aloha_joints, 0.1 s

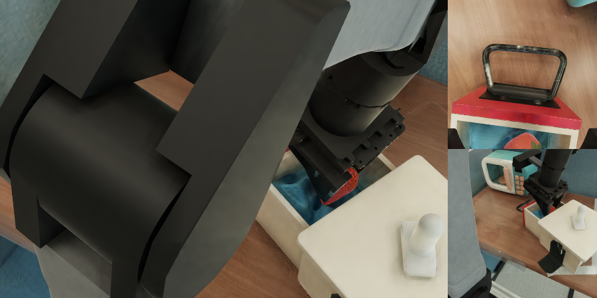R joints -10 105 74 -58 -15 -81, 321 -54 68, 6 25 -97, 95 -32 -2, 39. Camera -14 -110 609, 49 26 -83, 48 -88 0
[-0.170, 1.825, 1.290, -1.016, -0.259, -1.415, 0.52]

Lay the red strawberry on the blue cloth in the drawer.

[-0.170, 1.825, 1.290, -1.016, -0.257, -1.415, 0.48]
